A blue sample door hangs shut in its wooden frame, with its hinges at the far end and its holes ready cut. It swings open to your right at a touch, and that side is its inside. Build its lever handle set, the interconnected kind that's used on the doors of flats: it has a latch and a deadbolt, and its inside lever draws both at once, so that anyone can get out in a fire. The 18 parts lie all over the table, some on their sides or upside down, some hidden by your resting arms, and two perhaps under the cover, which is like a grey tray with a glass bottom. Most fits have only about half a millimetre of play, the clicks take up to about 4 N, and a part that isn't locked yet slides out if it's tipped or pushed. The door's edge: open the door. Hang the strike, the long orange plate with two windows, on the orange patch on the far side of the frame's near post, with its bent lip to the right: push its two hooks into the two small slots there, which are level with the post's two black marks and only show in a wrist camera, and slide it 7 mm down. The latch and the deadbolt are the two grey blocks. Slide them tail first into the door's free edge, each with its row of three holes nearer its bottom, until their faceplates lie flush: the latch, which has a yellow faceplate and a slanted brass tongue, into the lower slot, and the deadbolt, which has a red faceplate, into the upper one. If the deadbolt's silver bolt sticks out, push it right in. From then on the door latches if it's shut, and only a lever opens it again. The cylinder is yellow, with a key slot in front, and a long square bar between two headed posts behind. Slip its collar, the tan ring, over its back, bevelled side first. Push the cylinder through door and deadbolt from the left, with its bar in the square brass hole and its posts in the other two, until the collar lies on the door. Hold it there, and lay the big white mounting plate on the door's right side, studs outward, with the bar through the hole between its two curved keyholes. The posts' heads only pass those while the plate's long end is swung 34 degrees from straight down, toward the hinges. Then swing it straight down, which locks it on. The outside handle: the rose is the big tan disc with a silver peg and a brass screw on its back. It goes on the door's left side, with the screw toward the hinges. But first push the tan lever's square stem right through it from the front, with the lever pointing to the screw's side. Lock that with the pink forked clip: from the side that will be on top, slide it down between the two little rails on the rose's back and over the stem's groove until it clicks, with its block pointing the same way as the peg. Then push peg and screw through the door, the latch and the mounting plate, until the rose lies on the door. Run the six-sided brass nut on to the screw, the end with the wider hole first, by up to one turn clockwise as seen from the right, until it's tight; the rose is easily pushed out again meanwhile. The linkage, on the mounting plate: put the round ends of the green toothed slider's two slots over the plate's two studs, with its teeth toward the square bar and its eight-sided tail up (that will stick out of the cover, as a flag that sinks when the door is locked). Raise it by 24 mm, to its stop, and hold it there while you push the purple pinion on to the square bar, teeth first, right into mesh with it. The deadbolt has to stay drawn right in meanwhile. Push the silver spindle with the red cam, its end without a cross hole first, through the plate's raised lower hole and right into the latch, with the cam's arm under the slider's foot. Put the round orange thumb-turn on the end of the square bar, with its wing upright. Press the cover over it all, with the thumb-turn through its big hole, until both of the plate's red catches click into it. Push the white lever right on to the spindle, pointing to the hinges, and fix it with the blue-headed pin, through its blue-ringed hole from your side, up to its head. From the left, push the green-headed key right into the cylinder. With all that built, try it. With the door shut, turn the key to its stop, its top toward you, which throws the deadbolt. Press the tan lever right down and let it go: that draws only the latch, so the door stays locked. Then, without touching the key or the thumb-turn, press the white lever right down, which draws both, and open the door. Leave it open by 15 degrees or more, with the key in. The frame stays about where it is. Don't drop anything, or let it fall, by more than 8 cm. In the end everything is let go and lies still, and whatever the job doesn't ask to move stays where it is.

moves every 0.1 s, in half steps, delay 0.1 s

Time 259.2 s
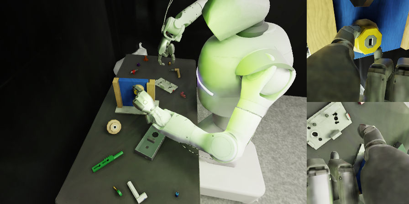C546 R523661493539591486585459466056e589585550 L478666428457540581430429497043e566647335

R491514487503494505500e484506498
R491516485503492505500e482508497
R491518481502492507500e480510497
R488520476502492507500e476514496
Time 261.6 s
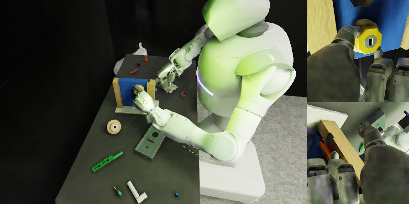C546 R511679447491586450596494472056e590635538 L478666428457540581430429497043e566647335

R496518538493528504500e564530484
R499522549495528505500e568524485
R504526557497528503500e568516485
R508528562501526502500e566510484
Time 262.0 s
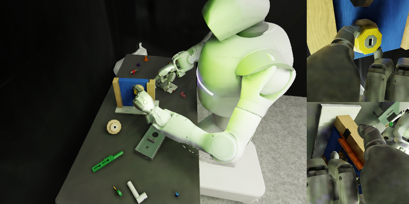C546 R510682456477583449588496453056e603641534 L478666428457540581430429497043e566647335

R512528565503526503500e564506486
R516526566504524501500e561500487
R518526565504522499500e557496488
R520524563506520500500e551494489
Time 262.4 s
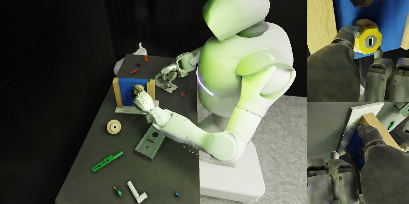C546 R513688470467584456578498438056e616642531 L478666428457540581430429497043e566647335

R521520559508518500500e546492489
R521518553508514500500e539490492
R519516544506512500500e533490494
R516512535504510501500e526492495
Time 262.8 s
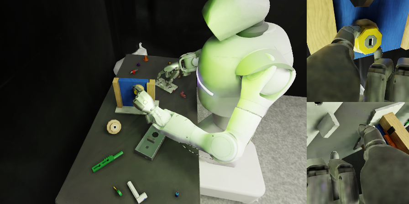C546 R517692482462586465570502429056e625640529 L478666428457540581430429497043e566647335

R512506526504506501500e519494497
R507504514e511496499
R503502505e502498499
hold
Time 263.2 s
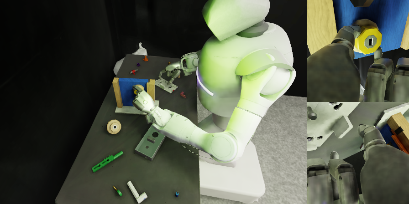C546 R519693487461586468568503426056e629639529 L478666428457540581430429497043e566647335

hold
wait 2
R502500501501502498500
R506500502
R506502500499502498500e525518467
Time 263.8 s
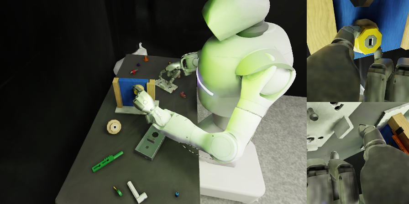C546 R520693487461587468567503426056e630640528 L478666428457540581430429497043e566647335

R506504500e531524454
R507502498
hold
Re505506489
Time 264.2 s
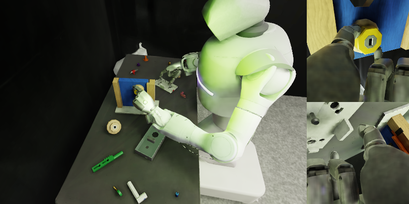C546 R521694487462587468567502425056e633642523 L478666428457540581430429497043e566647335

Re505506489
hold
hold
hold
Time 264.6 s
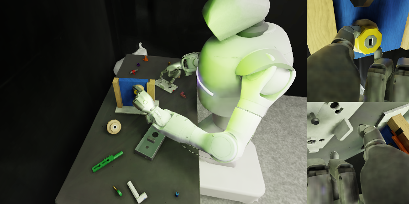C546 R521694487462587468566502425056e634643522 L478666428457540581430429497043e566647335

R497490495495496497500
R494480492489492495500
R492476492486492496500e505512481
R492476490487492494500e508518471
R493474488485490494500
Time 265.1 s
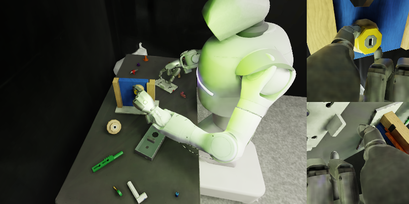C546 R520690485467585460570494429056e634643521 L478666428457540581430429497043e566647335

R494482492490494497500
R495484495490494497500e500512485
R494478490486492496500e496516482
R490472489485490496500
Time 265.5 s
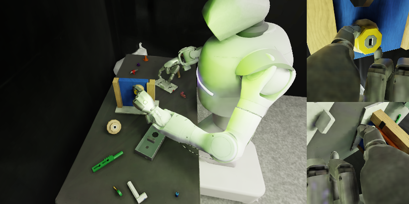C546 R519686483472582451574486434056e633646519 L478666428457540581430429497043e566647335

R492474490486490496500
R492476492489492495500
R492476490487492494500e484516492
R492474492487490494500e482516489
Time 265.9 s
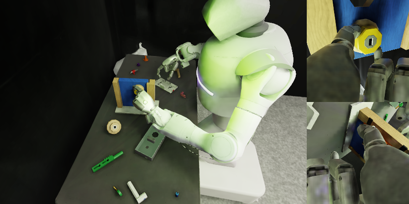C546 R517680481479578441578477441056e630647519 L478666428457540581430429497043e566647335

R492474490487490494500
R493474494490494491500
R495474497491494485500
R495472495491494485500
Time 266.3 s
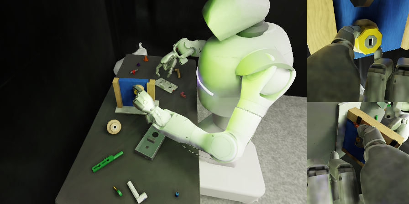C546 R516675479487573433579467449056e625649519 L478666428457540581430429497043e566647335

R495476497495496488500
R499480504503500480500
R504482509510502472500
R514494526520508462500e363194687
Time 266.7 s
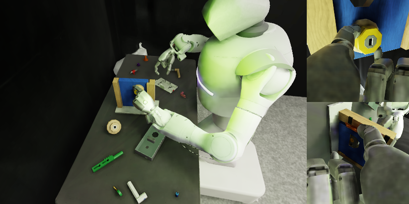C546 R515669477496571430578458453056e616641530 L478666428457540581430429497043e566647335

R519504546524512463500e387242607
R512508563528520472500e435320549
R507508566519518482500e470380521
R505504559514518487500e487414511
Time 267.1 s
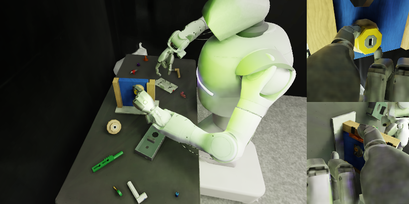C546 R517669476509576436571450451056e599608550 L478666428457540581430429497043e566647335

R500500546509514490500e490436506
R496496530508512494500e481442501
R496494515512510493500e458420495
R498494516518512486500e425372480
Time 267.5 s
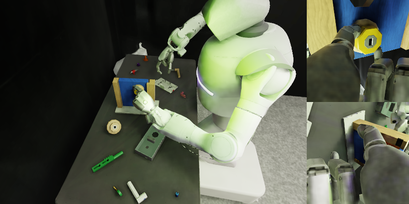C546 R518670481510579439566449445056e595598551 L478666428457540581430429497043e566647335

R499496527523512485500e426368476
R500496554532516482500e426348466
R501498573536520481500e433344455
R499496574536520483500e443358448
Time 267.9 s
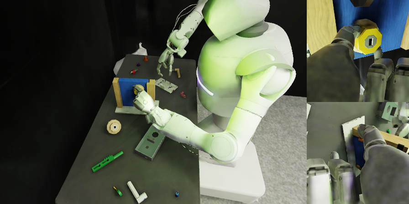C546 R519671478516581443561446441056e584586548 L478666428457540581430429497043e566647335

R497494551523514490500e464406457
R499498520514506493500
R504502509511504490500
R504502507509504490500e469460467
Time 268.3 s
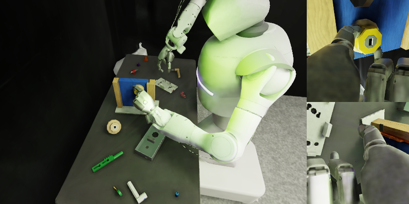C546 R519671486519587455551452429056e576568541 L478666428457540581430429497043e566647335

R504502507508504492500e470460465
R502500507510504492500
R503500505505504495500
R503502505505502495500
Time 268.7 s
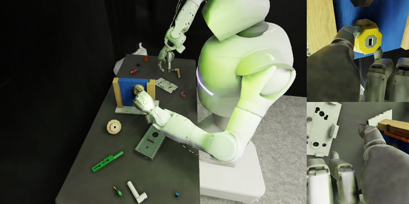C546 R520671487523588460546453424056e571562534 L478666428457540581430429497043e566647335

R502502507506504493500e472464457
R502502507508504492500e470460451
R502502509510502494500
R504502507508504492500
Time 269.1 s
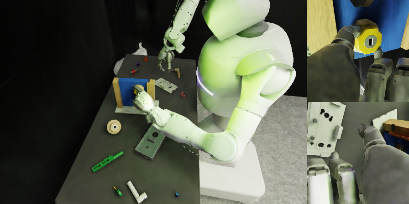C546 R521671488527589464542455421056e566556528 L478666428457540581430429497043e566647335

R503500505505504495500e481474462
R503502503505502495500e478470451
R502502507508502494500
R502502507508504492500
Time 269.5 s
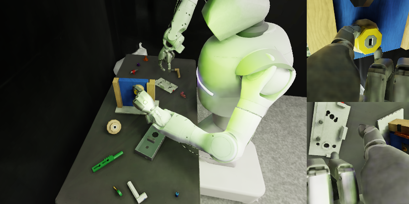C546 R522672489530590467539457418056e563552521 L478666428457540581430429497043e566647335

R501500504503502495500e484480459
Re489482464
hold
hold
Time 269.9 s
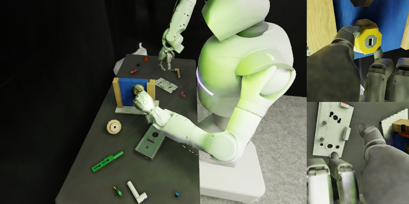C546 R522672490532589469537458417056e560550515 L478666428457540581430429497043e566647335

hold
R502498499502494501473
R503496495502486501473
R502494492501476498489e491478456
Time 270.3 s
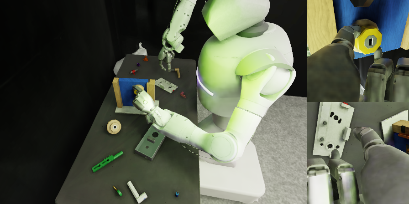C546 R522672490533590471539459418036e560549514 L478666428457540581430429497043e566647335

R502492492501470498500e490474444
R504490493502466499500
R506490491502464499500
R505492489502464501500
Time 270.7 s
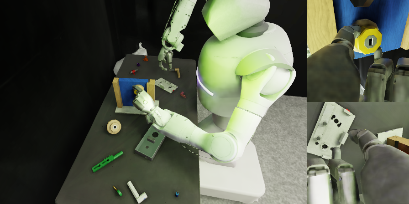C546 R523670488540589480556458429029e559545506 L478666428457540581430429497043e566647335

R503494490504462501500e498488468
R503498490504464501500e496490468
R502500492505464503500
R502504492505464505500
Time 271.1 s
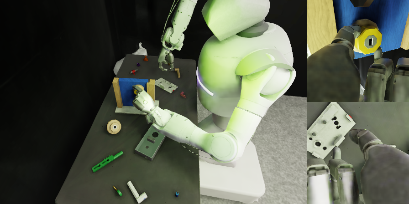C546 R524669486543590494574461446029e558543501 L478666428457540581430429497043e566647335

R500504492504464507500
R500506492504464507500
R500508492504464507500e494504500
R500512494504464507500e493508502
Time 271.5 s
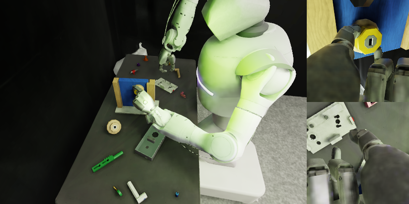C546 R524670484538592508588466467029e557543497 L478666428457540581430429497043e566647335

R498512493504466509500
R498514491504466509500
R500514494504464509500
R500516494505464512500
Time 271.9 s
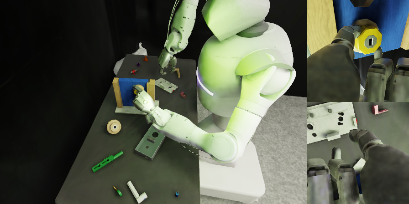C546 R523672483529594518595473487029e556544496 L478666428457540581430429497043e566647335

R498518493505466512500e486514498
R497518495508466510500e484516504
R498518493507468512500
R498522493507466512500
